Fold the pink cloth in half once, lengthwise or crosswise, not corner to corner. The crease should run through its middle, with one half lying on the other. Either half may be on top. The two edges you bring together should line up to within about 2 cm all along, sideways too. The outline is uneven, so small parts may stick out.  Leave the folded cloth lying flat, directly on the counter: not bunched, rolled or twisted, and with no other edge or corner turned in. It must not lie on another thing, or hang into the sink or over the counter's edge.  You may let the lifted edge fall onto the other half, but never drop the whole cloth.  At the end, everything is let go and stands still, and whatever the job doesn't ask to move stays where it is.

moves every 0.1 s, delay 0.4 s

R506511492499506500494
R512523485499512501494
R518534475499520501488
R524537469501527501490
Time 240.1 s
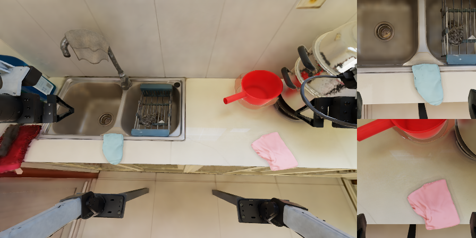C565 R597579292499589546600502498098 L411579298503589545600498498098

R527543465500533501484
R528548464499536501488
R528553465498540501482
R528555466498542501487
R527554468498544501482
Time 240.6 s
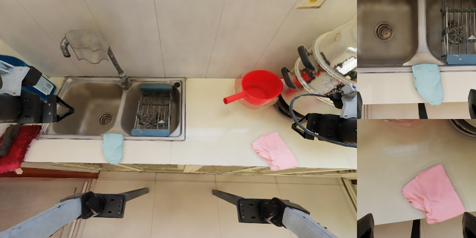C565 R602594284505591542598503480081 L411579298503589545600498498098

R526552470498545501487
R522548475498544500483
R520545478499543500488
R517540482499541499492
R515537484498539500500
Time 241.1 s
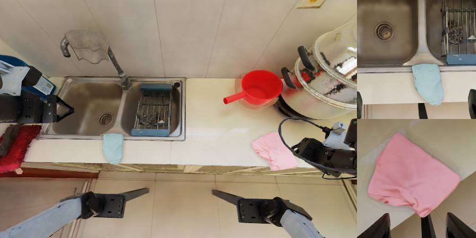C565 R610619270521593529577503436050 L411579298503589545600498498098

R512530488499534499500
R510524491499530498500
R508513494500521498500
R506505497501513497500
R505499499502507497500
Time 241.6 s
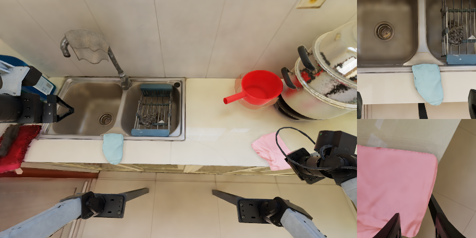C565 R615638263529595512539499408034 L411579298503589545600498498098

R505499499501505497500
R504498500501503497500
R504498500501503497500
R503499500
R502499500
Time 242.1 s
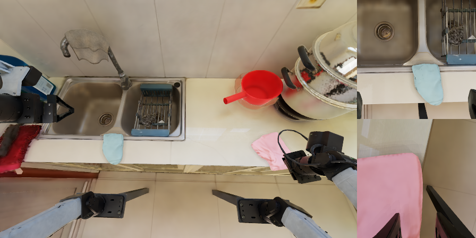C565 R616643261531595505520498402034 L411579298503589545600498498098

hold
hold
hold
hold
R500502500
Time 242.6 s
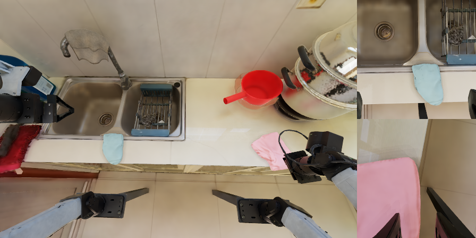C565 R617643261533594504517498401034 L411579298503589545600498498098

R500505500
R500506499
R500507498499499501500
R500508498
R500508497
R499508497
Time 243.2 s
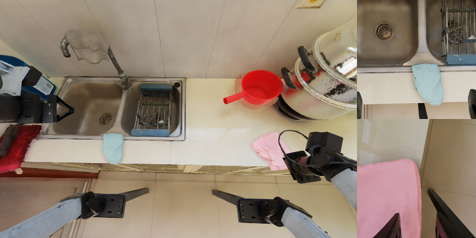C565 R618643261534594505517499401034 L411579298503589545600498498098

R499509498498498502500
R499510498498498502500
R499511497498498502500
R499512497498498502500
R498512497497498502500
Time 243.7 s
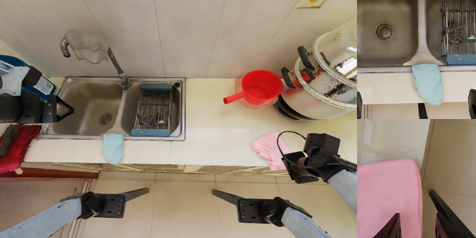C565 R618645261535594506517500401034 L411579298503589545600498498098

R498512496497499502500
R500500500500500500500
R500500500
hold
hold
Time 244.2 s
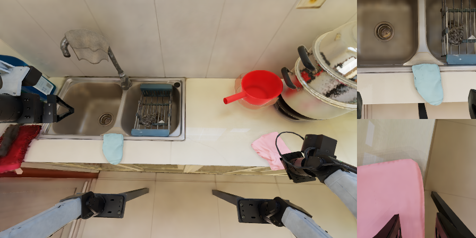C565 R618647262536593508517502402034 L411579298503589545600498498098

R500500499500500500467
R500499499500500500467
R500499499499500500490
R500499499500500500492
R500499499500500500493
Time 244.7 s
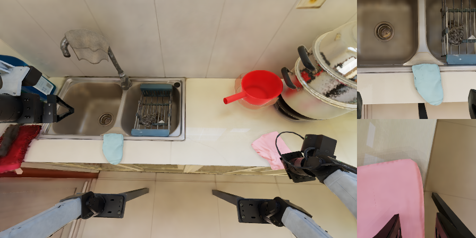C565 R619647262536593508517502401022 L411579298503589545600498498098

R500499500500500500493
hold
R499488503501499497493
R499477507502499494493
R499466518504495490493
R500460529506493488493
R499462534505491490493
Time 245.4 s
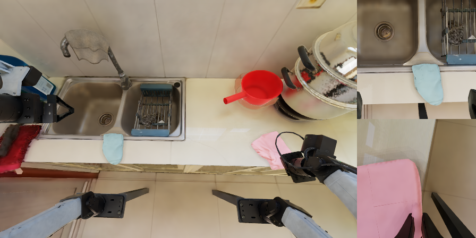C565 R618647262536593508517502402009 L411579298503589545600498498098

R497465536504491493493
R495469539503492496493
R493472540502493499493
R492478539503494501493
R491483538504495502493
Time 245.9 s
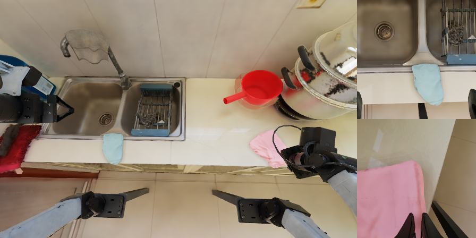C565 R616637268543589514528501404009 L411579298503589545600498498098

R489495536505495506493
R488503536506494509493
R487511534507494510493
R488514530506495510493
R490512522504496508493
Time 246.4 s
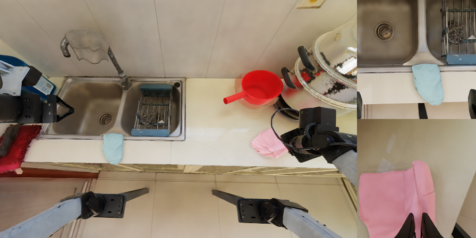C565 R613628282543588520537503407009 L411579298503589545600498498098

R491513516503496508493
R492513514503497508493
R492515511502497508493
R494516505500497507493
R495516502499498506493
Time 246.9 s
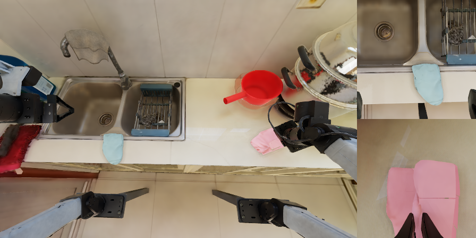C565 R611632292534590528540513409009 L411579298503589545600498498098

R496516502498498505493
R496517502498498504493
R497517501498499504493
R497515500498499504493
R498512500498499503493
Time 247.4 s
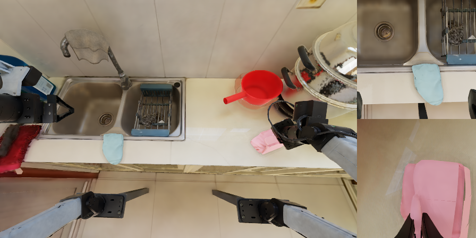C565 R609634295528590532540519411009 L411579298503589545600498498098

R498510500498499503493
R499509500
R499508500
R499507500
R498507500
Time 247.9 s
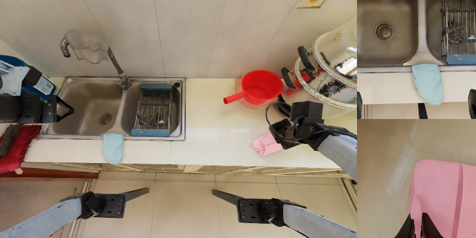C565 R608637296526591532540520411009 L411579298503589545600498498098

R498506500
R498504500
R499503500
hold
hold
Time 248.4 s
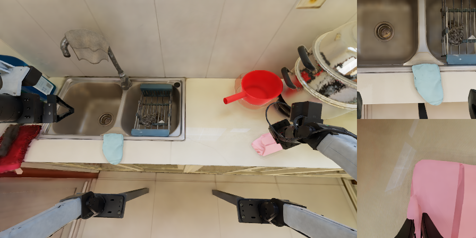C565 R608639296525592531540519410009 L411579298503589545600498498098

hold
hold
hold
R500498502500500499514
R500496504500500500511
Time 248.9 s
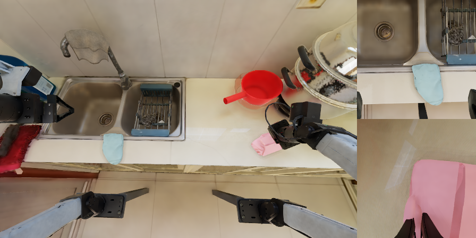C565 R608639296524592531541519411009 L411579298503589545600498498098

R500484505501500499517
R500472506501500499509
R501453504503500499525
R502439501506500498520
R503431491508500498529
R504429484509500497521
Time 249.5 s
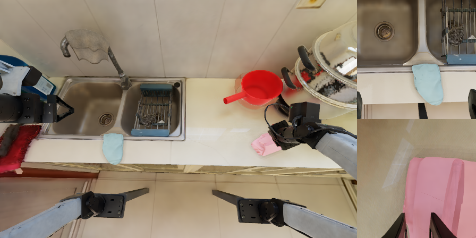C565 R608640295523594527540516410026 L411579298503589545600498498098

R505449490508500497509
R503468501508500498500
R502483504504500499500
R501486503503500499500
R502486503504500499500
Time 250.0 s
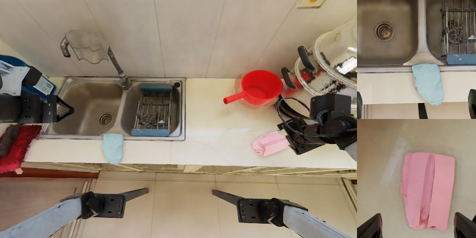C565 R607621288523594526540515410068 L411580298503589545600498498098

R502486504504500498500
R502488503503500498500
R501490502
R501494501
R501497500
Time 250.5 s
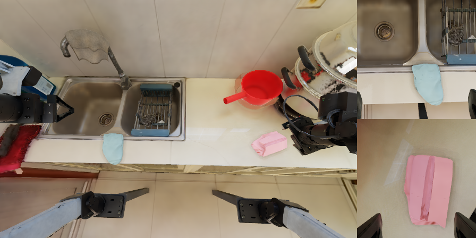C565 R608618288523593529540518410068 L411580298503589545600498498098

hold
hold
hold
hold
hold
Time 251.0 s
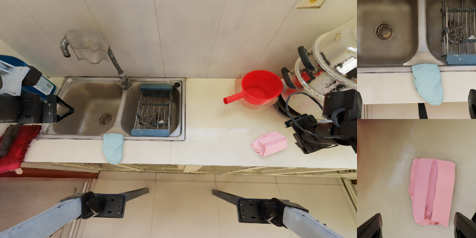C565 R608616289523592531540520411068 L411580298503589545600498498098

hold
hold
hold
hold
hold
hold
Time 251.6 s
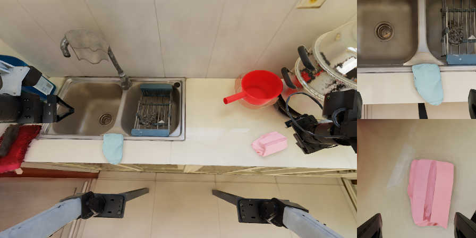C565 R608615289524592531540519410068 L411580298503589545600498498098

hold
hold
hold
hold
hold
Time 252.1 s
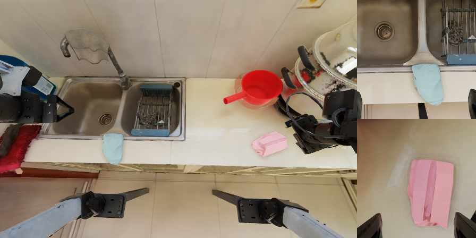C565 R609615289524592531540519410068 L411580298503589545600498498098

done
